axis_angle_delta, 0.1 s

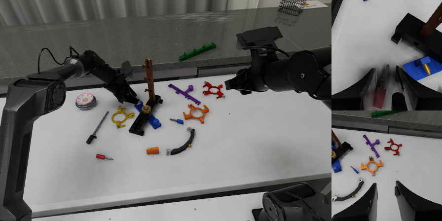R 248 -246 244, 69 10 -71, 17 -98 2, 23. L 498 52 18, 10 -61 -78, -99 -17 1, 29. Camera -172 -31 582, 72 -4 -70, -9 -99 -4

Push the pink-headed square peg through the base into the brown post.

right position: 0.0 0.0 0.0; gripper: 2.3
left position: -0.3 1.4 1.8; rotation: -0.40 -0.81 0.42 0.2; gripper: 3.0
